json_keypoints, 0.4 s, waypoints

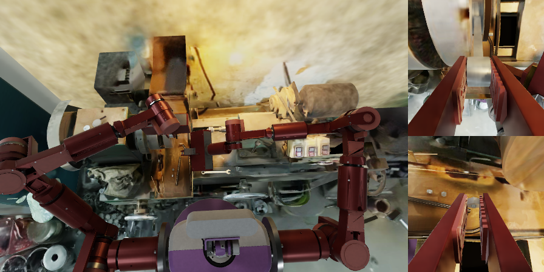R 377 116 149, 19 66 -73, 97 0 26, 9. L 416 156 274, 9 0 -100, 0 -100 0, 16. Camera 62 32 1105, 38 -1 -92, -5 -100 -1
{"right": {"points": [354.7, 36.4, 235.6, 363.4, 115.7, 144.8, 391.5, 115.8, 152.3]}, "left": {"points": [405.2, 156.3, 393.8, 415.8, 137.6, 274.4, 415.8, 173.9, 274.2]}}

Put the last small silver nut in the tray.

{"right": {"points": [296.9, 94.2, 175.4, 291.2, 164.4, 77.8, 311.2, 164.5, 78.7]}, "left": {"points": [405.2, 156.8, 393.9, 415.8, 146.2, 274.4, 415.9, 166.2, 274.3]}}
